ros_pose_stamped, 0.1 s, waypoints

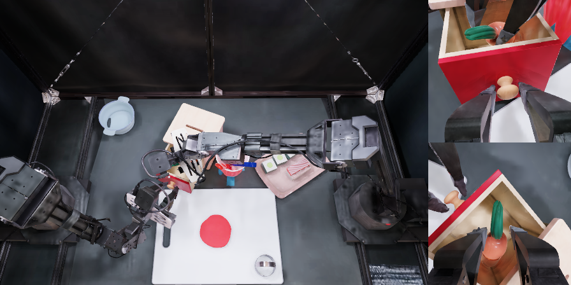R 133 97 86, 16 40 -90, 88 36 32, 25. L 59 121 55, 80 -49 -35, -52 -85 -1, 23. Camera -230 -25 937, 45 2 -89, 0 -100 -2
right_pose: {position: {x: 0.1325, y: 0.0973, z: 0.0859}, orientation: {x: -0.522, y: -0.824, z: -0.216, w: 0.038}}
right_gripper: {position: 0.0255}
left_pose: {position: {x: 0.0588, y: 0.1208, z: 0.0551}, orientation: {x: 0.789, y: -0.227, z: 0.551, w: 0.152}}
left_gripper: {position: 0.0231}

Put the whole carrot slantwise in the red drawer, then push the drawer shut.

right_pose: {position: {x: 0.1314, y: 0.0978, z: 0.0865}, orientation: {x: -0.519, y: -0.826, z: -0.219, w: 0.038}}
right_gripper: {position: 0.0263}
left_pose: {position: {x: 0.0593, y: 0.1204, z: 0.0550}, orientation: {x: 0.788, y: -0.229, z: 0.551, w: 0.151}}
left_gripper: {position: 0.0000}
